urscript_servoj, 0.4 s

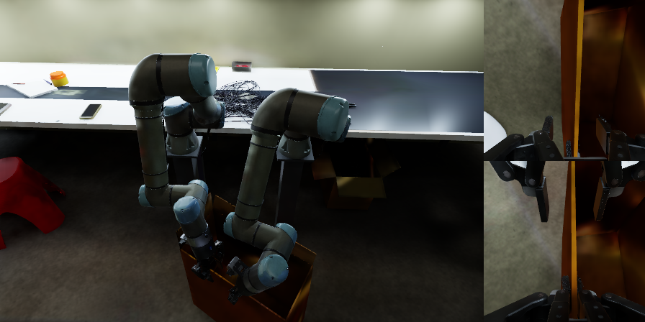R joints -113 -34 95 -149 -117 -81, -583 -22 436, 22 39 -89, 85 -52 -1, 7. L joints 272 -46 119 -173 -76 -55, -541 47 475, -14 -25 -96, 85 -53 1, 53. Camera -1049 -74 1419, 77 4 -64, 5 -100 0
servoj([-1.9798, -0.5870, 1.6515, -2.5931, -2.0350, -1.4082]) # right
rq_move(236) # right
servoj([4.7402, -0.7958, 2.0745, -3.0111, -1.3281, -0.9538]) # left
rq_move(102) # left

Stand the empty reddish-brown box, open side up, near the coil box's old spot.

rq_move(254) # right
servoj([4.6452, -1.0639, 2.1378, -2.7844, -1.3139, -1.0512]) # left
rq_move(101) # left
